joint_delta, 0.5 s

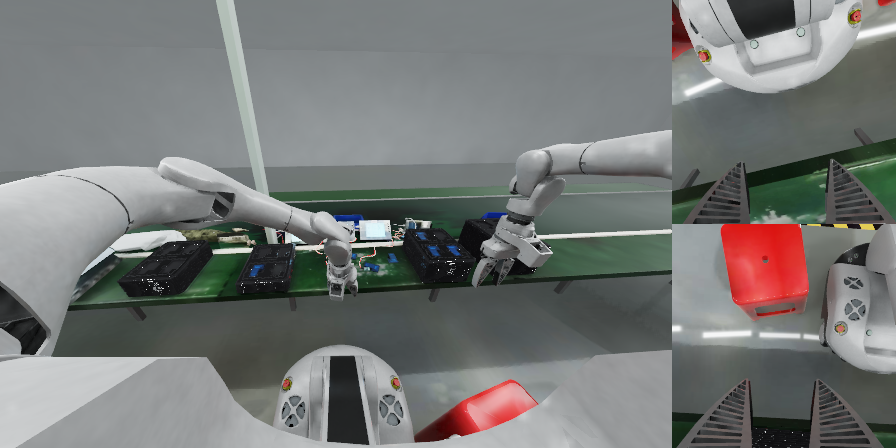R joints 29 -62 -131 -71 -87 75 -14, 222 -490 168, 0 0 -100, -12 99 0, 66. L joints -6 20 121 -90 33 -15 -50, 289 -6 50, 32 -7 -95, 20 98 0, 85. Base. Camera -239 25 654, 88 -1 -48, -1 -100 0

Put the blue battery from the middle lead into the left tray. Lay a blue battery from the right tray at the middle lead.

R500500500500500500500499 L500500500500500500500501 B525499496
